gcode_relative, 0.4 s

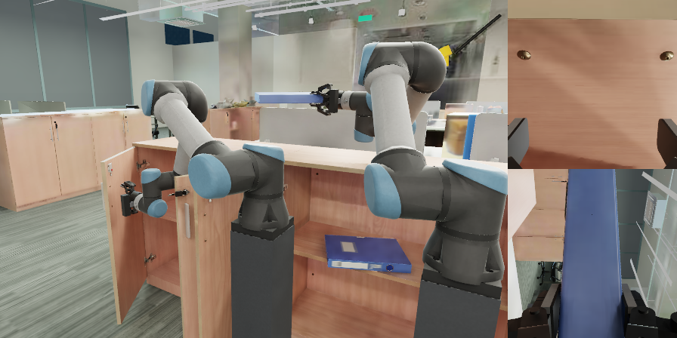R 604 347 653, 25 97 3, -4 -2 100, 36. L 131 1071 219, 17 99 0, 0 0 100, 85. Camera -803 -215 678, 83 51 -22, 53 -85 0

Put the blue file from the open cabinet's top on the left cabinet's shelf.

T1 G91 G1 X10.6 Y-10.8 Z10.4 A-0.7 B1.5 C7.8 S0.0
T2 G91 G1 X0.0 Y0.0 Z0.0 A0.0 B0.0 C0.0 S85.0
